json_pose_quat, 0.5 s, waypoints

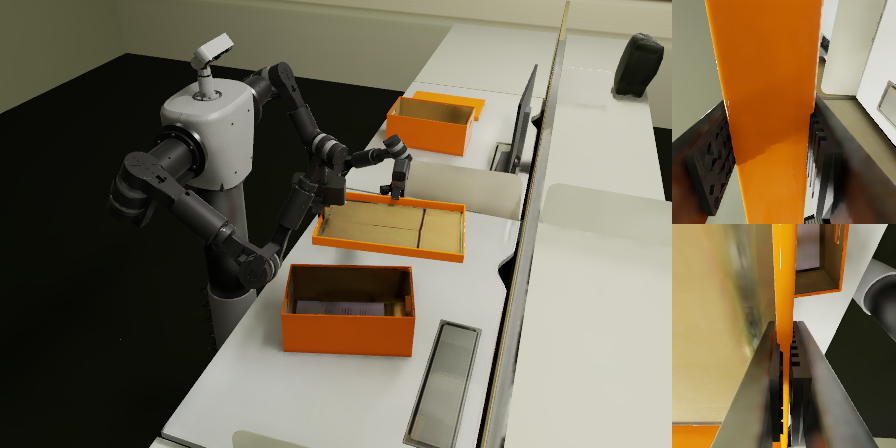R 424 -130 430, -5 26 -97, -99 -16 1, 3. L 603 25 418, 16 -99 2, -1 -2 -100, 28. Camera 963 -1468 1380, -29 77 -56, 94 35 0
{"right": {"position": [0.424, -0.130, 0.430], "rotation": [0.083, -0.756, 0.641, 0.102], "gripper": 0.003}, "left": {"position": [0.603, 0.025, 0.418], "rotation": [0.051, -0.060, 0.699, -0.711], "gripper": 0.028}}

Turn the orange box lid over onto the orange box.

{"right": {"rotation": [0.084, -0.757, 0.640, 0.102], "gripper": 0.058}, "left": {"position": [0.604, 0.025, 0.417], "rotation": [0.053, -0.059, 0.700, -0.710], "gripper": 0.000}}
